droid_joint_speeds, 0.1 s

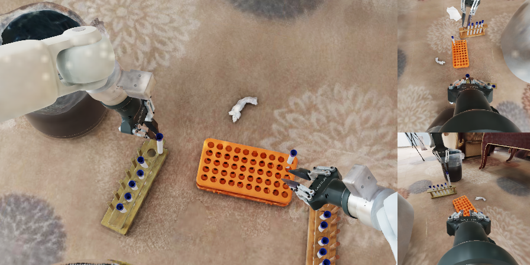R joints -48 51 -5 86 9 -18 -43, 446 -100 200, 28 65 -71, 92 -39 0, 24. L joints 5 -36 52 -89 -14 24 52, 437 196 230, 1 -33 -94, -100 -1 -1, 12. Camera 87 -15 1212, 36 12 -92, 31 -95 0

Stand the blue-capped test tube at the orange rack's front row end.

[0.05, 0.19, -0.10, 0.06, -0.09, -0.19, 0.11, 0.75, 0.01, -0.31, -0.01, -0.03, -0.07, 0.42, -0.13, 1.00]
